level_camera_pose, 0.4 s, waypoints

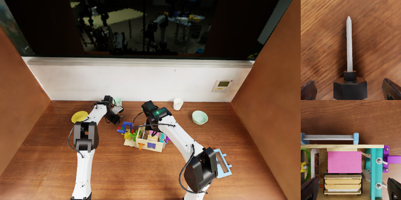R 55 684 427, 9 92 39, 98 -2 -18, 68. L -242 864 601, 17 95 25, 79 1 -61, 68. Camera 886, 2 73 69, 100 -3 0
R514671357509592539598498482068 L439716400517595525579501439068

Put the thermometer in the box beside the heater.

L440716400518595524580500440028
